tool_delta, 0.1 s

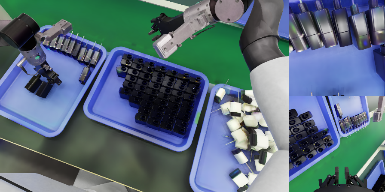R 33 538 397, -63 75 22, -54 -62 57, 13. L -343 726 334, -5 100 -8, 87 0 -49, 11. Camera 763, 0 94 35, 100 0 0

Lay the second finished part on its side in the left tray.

R500500500500500500501 L499500505500499500489
